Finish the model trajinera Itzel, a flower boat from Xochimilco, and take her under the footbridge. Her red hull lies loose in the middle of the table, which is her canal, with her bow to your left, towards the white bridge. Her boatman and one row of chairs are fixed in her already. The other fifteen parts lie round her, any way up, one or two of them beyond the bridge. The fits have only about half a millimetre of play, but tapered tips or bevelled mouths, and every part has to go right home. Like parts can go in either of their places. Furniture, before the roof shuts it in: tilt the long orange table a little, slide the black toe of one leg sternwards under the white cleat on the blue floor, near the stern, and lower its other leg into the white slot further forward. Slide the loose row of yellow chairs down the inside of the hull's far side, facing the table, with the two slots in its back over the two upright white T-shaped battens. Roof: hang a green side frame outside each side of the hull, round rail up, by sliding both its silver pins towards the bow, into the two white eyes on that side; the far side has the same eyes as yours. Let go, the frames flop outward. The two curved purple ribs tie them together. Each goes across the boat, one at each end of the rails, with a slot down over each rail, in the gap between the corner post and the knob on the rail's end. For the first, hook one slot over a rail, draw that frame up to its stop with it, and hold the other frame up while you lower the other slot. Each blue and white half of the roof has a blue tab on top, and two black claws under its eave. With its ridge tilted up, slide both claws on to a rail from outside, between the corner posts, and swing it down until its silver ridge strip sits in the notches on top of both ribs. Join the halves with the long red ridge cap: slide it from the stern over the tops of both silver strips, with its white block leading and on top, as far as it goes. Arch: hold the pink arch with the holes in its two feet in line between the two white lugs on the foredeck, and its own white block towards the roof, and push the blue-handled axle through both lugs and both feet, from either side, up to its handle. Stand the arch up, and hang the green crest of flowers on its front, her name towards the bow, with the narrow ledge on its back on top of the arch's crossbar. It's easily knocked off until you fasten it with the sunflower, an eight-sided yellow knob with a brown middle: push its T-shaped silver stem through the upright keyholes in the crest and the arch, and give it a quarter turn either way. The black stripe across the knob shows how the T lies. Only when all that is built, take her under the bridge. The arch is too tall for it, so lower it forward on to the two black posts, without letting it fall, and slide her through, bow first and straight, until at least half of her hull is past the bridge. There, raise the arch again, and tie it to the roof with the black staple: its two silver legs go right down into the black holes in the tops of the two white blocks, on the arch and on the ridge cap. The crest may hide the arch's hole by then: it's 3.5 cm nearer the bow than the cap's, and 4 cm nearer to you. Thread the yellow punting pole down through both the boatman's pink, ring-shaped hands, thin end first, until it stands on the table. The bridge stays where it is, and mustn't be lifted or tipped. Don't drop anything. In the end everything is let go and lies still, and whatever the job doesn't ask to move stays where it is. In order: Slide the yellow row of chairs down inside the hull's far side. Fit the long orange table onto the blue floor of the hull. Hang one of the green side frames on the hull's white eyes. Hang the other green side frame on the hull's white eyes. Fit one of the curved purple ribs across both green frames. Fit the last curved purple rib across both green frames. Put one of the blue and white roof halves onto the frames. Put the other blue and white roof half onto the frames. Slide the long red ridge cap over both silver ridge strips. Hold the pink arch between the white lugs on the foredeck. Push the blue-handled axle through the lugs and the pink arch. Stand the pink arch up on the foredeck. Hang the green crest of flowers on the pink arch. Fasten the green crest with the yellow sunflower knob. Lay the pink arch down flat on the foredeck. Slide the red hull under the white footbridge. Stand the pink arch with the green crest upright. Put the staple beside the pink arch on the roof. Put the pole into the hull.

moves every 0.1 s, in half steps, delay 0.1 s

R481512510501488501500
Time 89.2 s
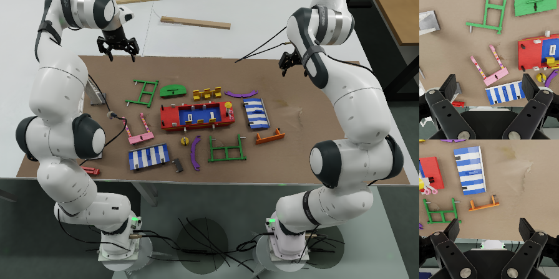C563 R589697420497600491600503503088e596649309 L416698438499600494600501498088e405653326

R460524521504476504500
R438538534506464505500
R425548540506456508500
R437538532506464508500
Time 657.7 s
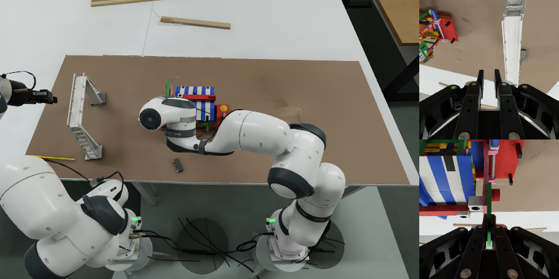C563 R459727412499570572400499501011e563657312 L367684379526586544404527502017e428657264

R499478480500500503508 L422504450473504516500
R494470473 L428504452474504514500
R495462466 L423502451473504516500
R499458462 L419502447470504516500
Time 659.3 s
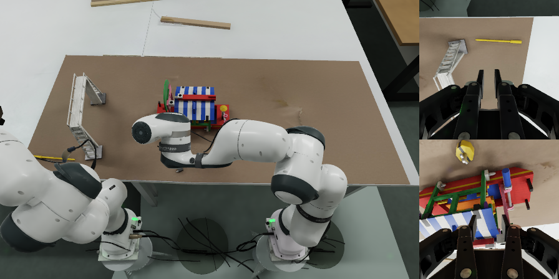C563 R465739393514578561404496528040e563656309 L327686356502600504400502503017e415649280

R510576434482534503513 L490494481492500503500
R509576436482534503514 L495494482492500503500
R509572439482532503511 L496494483495500503500
R508564446485530502511 L496494483495500503500
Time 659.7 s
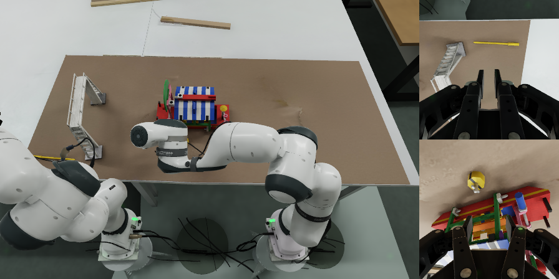C563 R468752385522583551410497543057e559659310 L326686356501600502400501503017e414649281

R504544456487522502500 L496494486
R501534469492516501500 L498496490
R501528477492510501500 L500498494
R502526483493508499500
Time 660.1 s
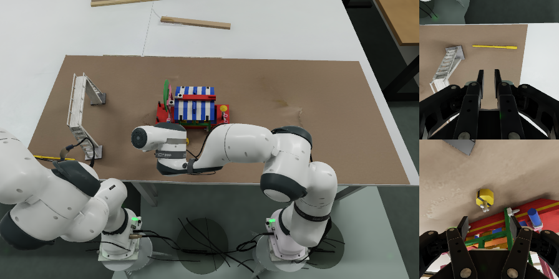C563 R470761382526585545415498552064e557660312 L325685354500600500400500503017e414649281

R501524487493508502500
R496518489493506502500
R494516492495504503500
R493514493495502503500
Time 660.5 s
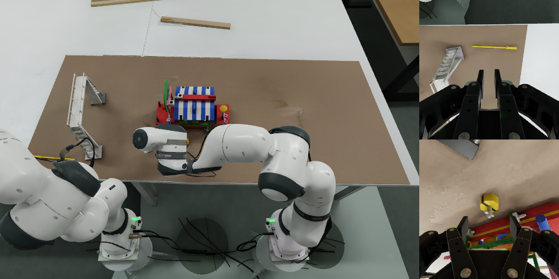C563 R472764381529585544416500555064e556661312 L325685354500600500400500503017e414649281

R493516496496502504500
R491516498496502504500
R490514499496502504500
R487508497
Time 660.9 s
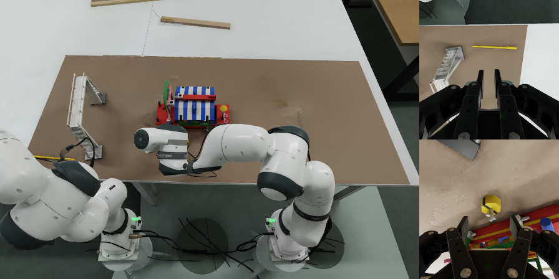C563 R473767382529585543417501555064e555661313 L325685354500600500400500503017e414649281

R486504495
R485500492
R485498492
R485498492
R485498492
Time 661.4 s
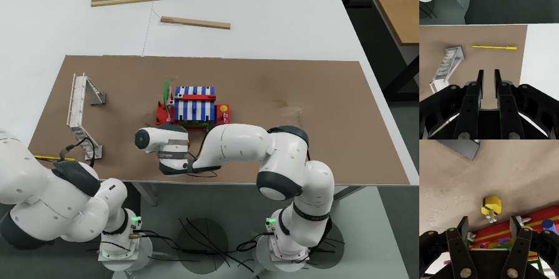C563 R473768382529586543417501556064e555662313 L325685354500600500400500503017e414649281

R487498494
R490498494
R493496496
R494496498
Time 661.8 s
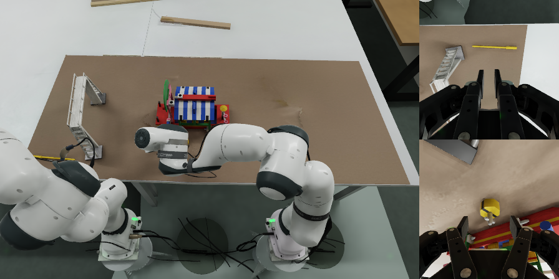C563 R472768382528587541417500556064e555662313 L325685354500600500400500503017e414649281

R496496499
R497496500
hold
hold
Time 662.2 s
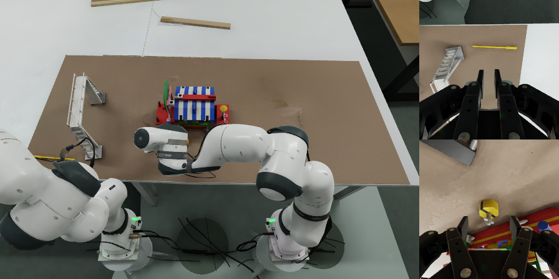C563 R471767381527587542417499556064e555662313 L325685354500600500400500503017e414649281

hold
hold
hold
hold
R506518508
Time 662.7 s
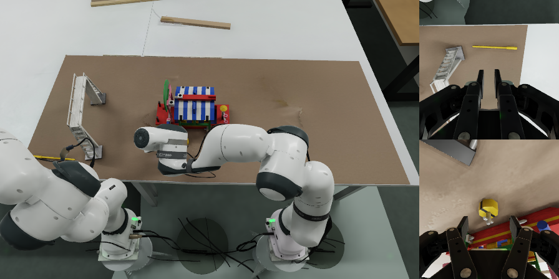C563 R471767382527587542417499556064e555662313 L326685353500600500400500503017e414649281

R512536516
R514544520
R513548522
R511546521
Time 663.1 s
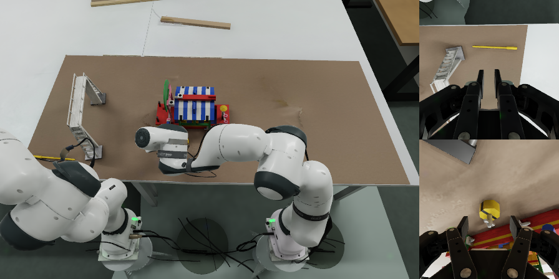C563 R472771383529587541417501556064e553663314 L326685353500600500400500503017e414649281

R513540519
R511528515
R509524514
R509520514
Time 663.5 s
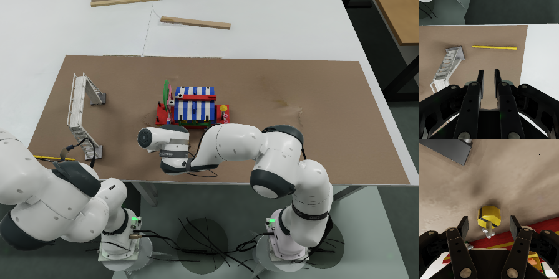C563 R474776385530587540418502557064e552664315 L326685353500600500400500503017e414649281

R509520514
R509520514
R510522516
R510522516503496503500
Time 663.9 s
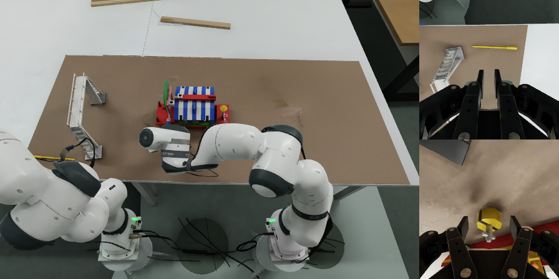C563 R474778386529587540418502557064e551665316 L326685353500600500400500503017e414649281

R508518515504496504500
R508512512504496504500
R505508510504496504500
R506504508
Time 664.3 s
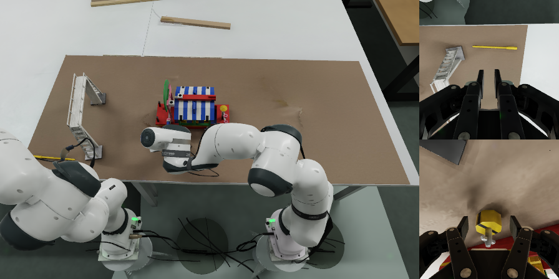C563 R475780387529587540418502557064e551665316 L326685353500600500400500503017e414649281

R506504508
R506504508
R507502504
R506500500
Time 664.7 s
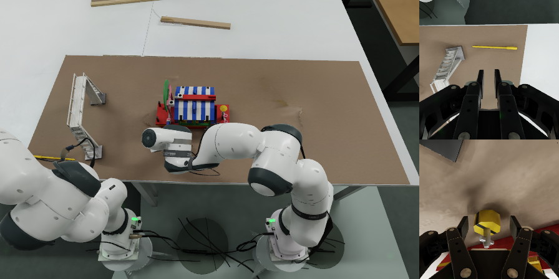C563 R475781388528587541417501555064e551665316 L326685353500600500400500503017e414649281

R504496496
R502494494
R501492496
R501494499
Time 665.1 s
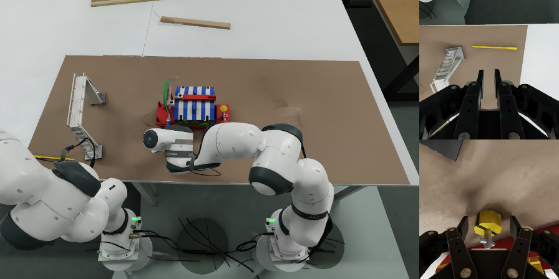C563 R475781388527587542417500555064e552665317 L326685353500600500400500503017e414649281

hold
hold
hold
hold
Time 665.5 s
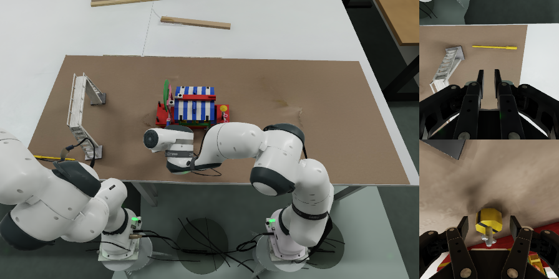C563 R475780388527587542417499555064e552664316 L326685354500600500400500503017e414649281

R499502499500500497460
R499502499500500497460
R499502499500500497460
R499502501500500497460
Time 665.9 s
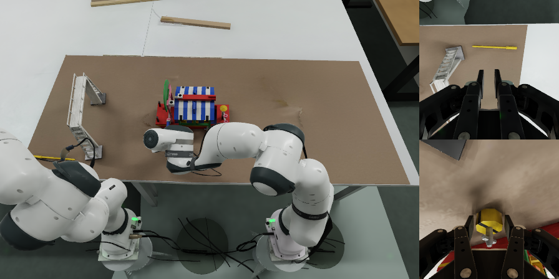C563 R475780388527587542417499555044e552664316 L326685354500600500400500503017e414649281

R499502501500500497462
R499502501500502497462
R499502501500500497462
hold
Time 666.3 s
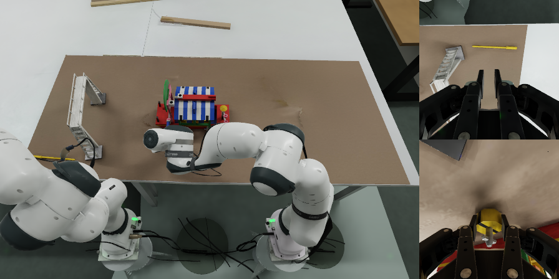C563 R475780388527587542417499555038e552664316 L326685354500600500400500503017e414649281

hold
hold
hold
hold
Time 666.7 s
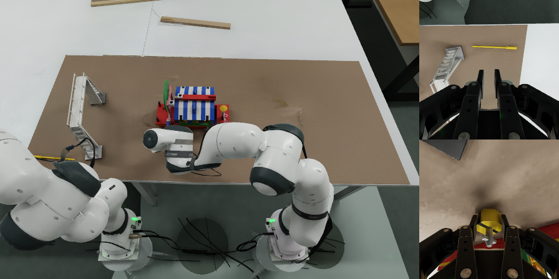C563 R476780388528587542417500556038e552665316 L326685354500600500400500503017e414649281

hold
hold
hold
hold
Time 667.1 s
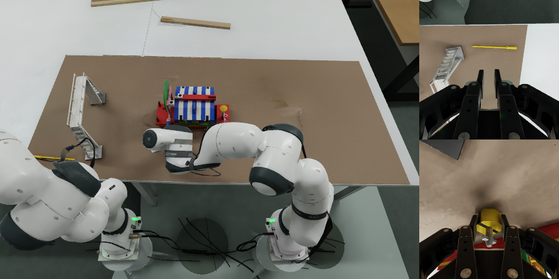C563 R475780388528586542417500556038e552665317 L326685354500600500400500503017e415649281

R500492500 L530504508504508498500
R500482500 L559506515508518497500
R500478500 L563506516508518497500
R501464499499502501490 L577506515511522496500
R503452497 L586506517514526496500
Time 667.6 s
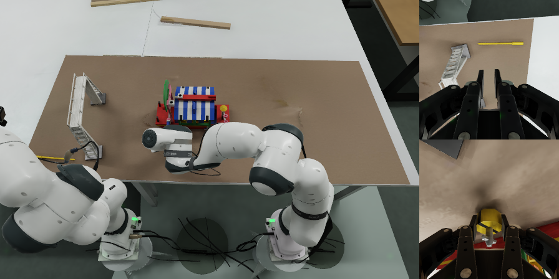C563 R475780388528586542417500555038e552665317 L332686356502600502400502509017e417650279

R505440494 L596508521515528495500
R508444491 L577508515512522495500
R515432484491508508490 L580508515514524496500
R520424478484516512490 L583510518515526495500
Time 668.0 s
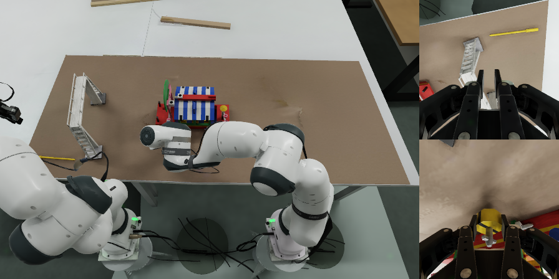C563 R474775389528586543417500556038e553664316 L344686359505600508402503521017e421652273

R525412474478520515490 L593512521517530493500
R526422480482516514490 L579510516512524495500
R527424481481518515490 L580508515512524495508
R530430478480520514490 L585508519514526496508
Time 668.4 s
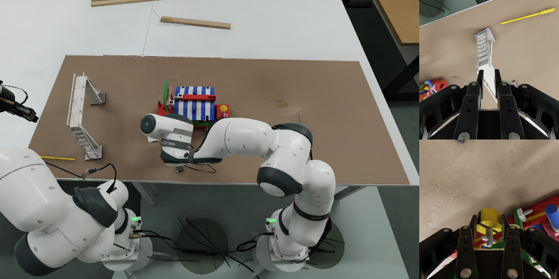C563 R476766388527590534422499562038e557661315 L355688362509599513406504533017e425655267

R530430476477522517490 L595510523515530495508
R526442480481518515490 L576508517514524496500
R524440479481518515490 L580508515515524495500
R526438477478520515490 L585508516515526495500
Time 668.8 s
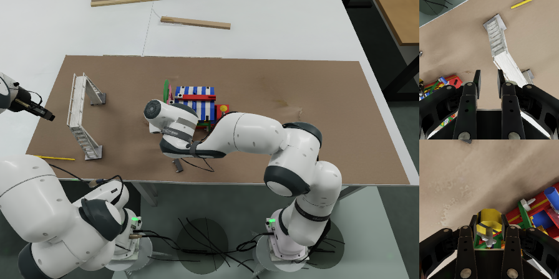C563 R478758386524594524428500569038e562658314 L367689365513598518411504545026e427658261

R525434474477522517490 L595508520517530493500
R524442479481518515490 L577506515512524495500
R524440479481518515490 L579506516512526495508
R526438477480520517490 L583506518514528493508
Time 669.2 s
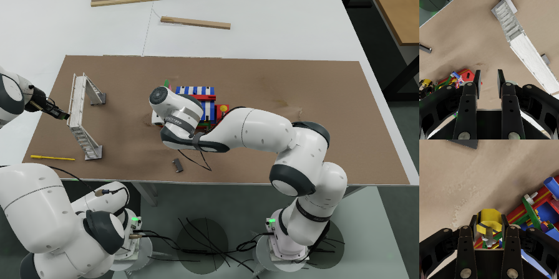C563 R480752384519597514435502576038e565656313 L379690367518596522417503555026e427661256

R527434476477522517490 L595508523517530493508
R524440482481518515490 L579506516514524493500
R524440482481518515490 L580506515514524493500
R524438479480520517490 L585504516514528493500
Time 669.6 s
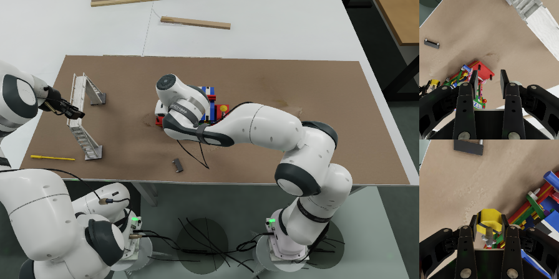C563 R482745383514599504442505581038e569655313 L391691371523594525424501565034e427663252

R526434477478522518490 L595506520517530493500
R523442483483518517490 L579504516512526495500
R526440483483518517490 L580506515514526493508
R526440480480520517490 L585504516514528493508e487512478
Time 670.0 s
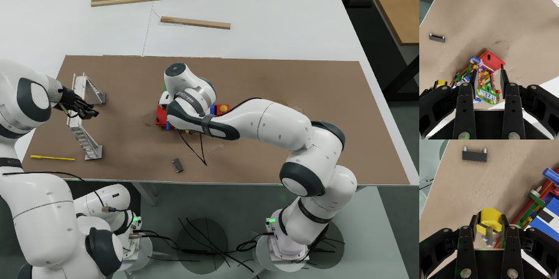C563 R484739381508600494450509586038e572653312 L402692373529592528433499574034e426665248

R527436479478522518490 L596504518515530492508e485512478
R523444483483518517490 L579504514512524495500
R524442482483520517490 L582504513514526493500
R526440480481522518490 L586502515514528493500
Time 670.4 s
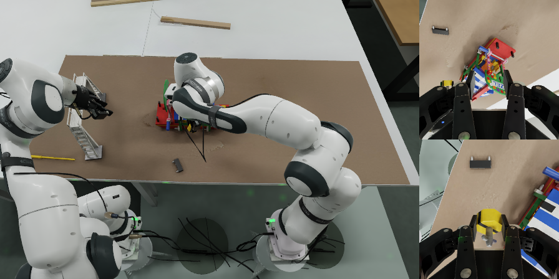C563 R487733380501599485456513589038e576652311 L414693376535589529443495582042e425666246

R527436479478524518490 L597502517515532492500
R526446483481522515490 L582502513512526492500
R527446481481522515490 L583502515512526492507
R526444480480524517490 L587502516514528493507
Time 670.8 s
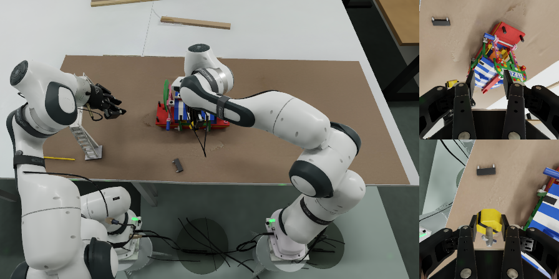C563 R489726378492597477463519591038e579651310 L426694379540586530453491588042e422667245

R529440480478528518490 L598502520515532492507
R526448483484524515490 L582502516511526494500
R530448481482526514490 L583502518511526494500
R530450478481526515490 L589500520512530492500
